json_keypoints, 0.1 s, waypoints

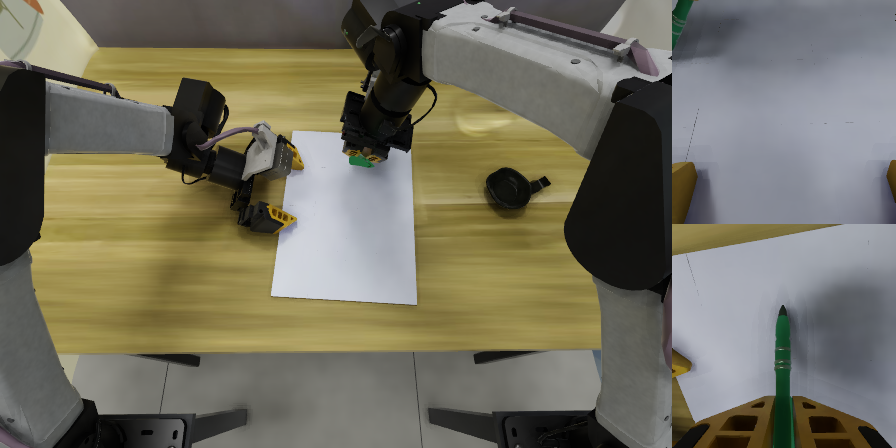R 410 -29 55, 8 24 -97, -18 -95 -25, 7. L 364 79 13, -6 -85 -52, -100 8 -1, 94. Camera 62 14 539, 42 -1 -91, -1 -100 1
{"right": {"points": [401.1, -58.0, 171.2, 412.7, -16.3, 58.5, 408.0, -42.0, 51.8]}, "left": {"points": [372.0, 181.8, 75.3, 307.4, 84.0, 12.7, 421.1, 74.9, 13.5]}}

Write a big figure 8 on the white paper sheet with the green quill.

{"right": {"points": [398.0, -56.6, 172.1, 411.7, -16.2, 59.5, 408.5, -35.2, 54.1]}, "left": {"points": [365.4, 188.0, 61.0, 301.8, 94.0, -8.1, 415.6, 87.7, -10.2]}}
